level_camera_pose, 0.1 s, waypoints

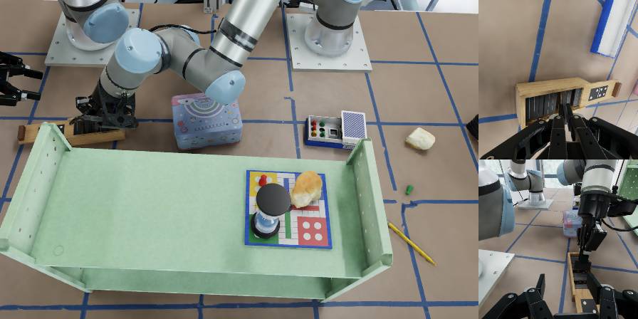R -446 663 562, 85 50 17, 19 0 -98, 64. L -326 741 524, -53 85 7, -82 -49 -28, 7. Camera 807, 4 87 49, 100 -5 0
R389666390585550517519500402064 L419685381447585507418451472007

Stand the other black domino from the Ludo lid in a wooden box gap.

R389666390585551517519500402064 L418688382451587491415450482000
